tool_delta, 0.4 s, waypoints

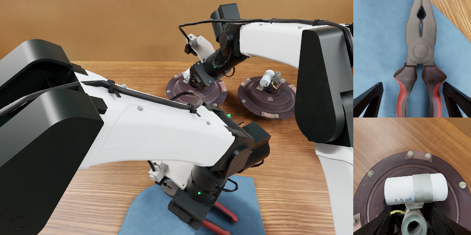R 54 443 548, -41 80 43, 73 0 69, 38. L 29 501 207, -14 99 7, 56 2 83, 72. Camera 531, -1 74 67, 100 1 0

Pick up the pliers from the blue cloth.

R521488475498511496462 L498505509499500501501
